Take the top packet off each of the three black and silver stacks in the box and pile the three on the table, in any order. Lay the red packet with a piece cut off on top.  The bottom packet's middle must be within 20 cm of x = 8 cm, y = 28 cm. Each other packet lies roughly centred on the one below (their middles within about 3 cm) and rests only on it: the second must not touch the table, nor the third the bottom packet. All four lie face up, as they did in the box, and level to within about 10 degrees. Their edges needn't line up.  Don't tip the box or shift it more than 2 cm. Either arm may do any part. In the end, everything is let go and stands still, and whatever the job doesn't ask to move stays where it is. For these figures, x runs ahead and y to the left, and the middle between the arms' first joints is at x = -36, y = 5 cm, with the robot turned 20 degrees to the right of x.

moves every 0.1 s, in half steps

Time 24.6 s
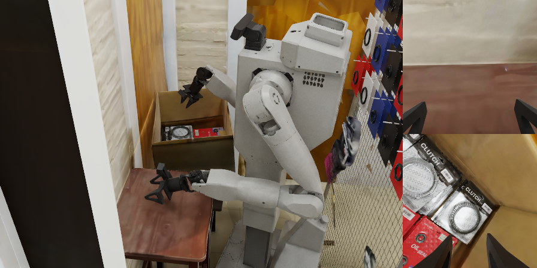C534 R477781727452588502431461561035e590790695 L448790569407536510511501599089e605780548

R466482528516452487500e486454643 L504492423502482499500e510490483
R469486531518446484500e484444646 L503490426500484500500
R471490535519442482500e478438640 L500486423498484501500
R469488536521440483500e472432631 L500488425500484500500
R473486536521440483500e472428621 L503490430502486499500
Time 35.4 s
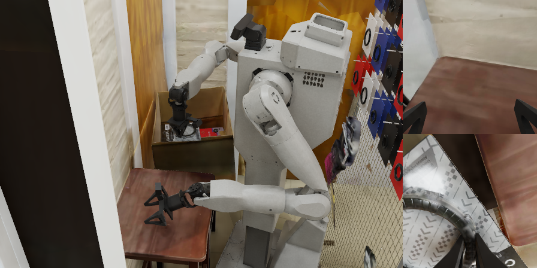C534 R478770637502600502452502412012e519718736 L449788535408537488487501599089e608777542

R498498342496496501490e409488379
R499498335e416492368
R497496329e421492359
R498504327e428498350
R499512322498498501490e436504343
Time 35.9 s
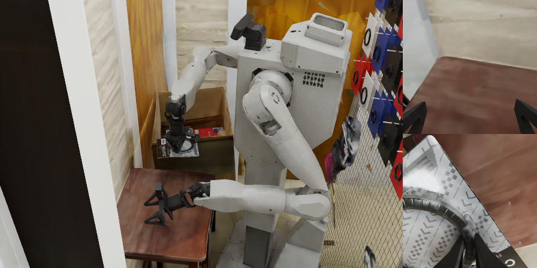C534 R476771606501600501452501412012e503717711 L449788535408537488487501599089e608777542

R502546331e453524347
R503578340e470544353
R508608379e491566383
R514630415e512588416
R522616459
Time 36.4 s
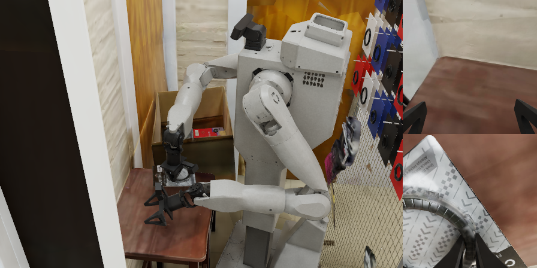C534 R475791581499600500453500412012e499727687 L449788535408537488487501599089e608777542

R519588488498500494490
R499556498e526556494
R496540495e527558492
R510536494
R517534495
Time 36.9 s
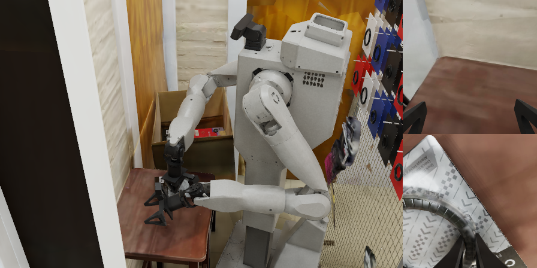C534 R476803580500600499452499412012e504739685 L449788535408537488487501599089e608777542

R509516496
R502502495e509516494
R500498496e507514495
R505500496
R510506498
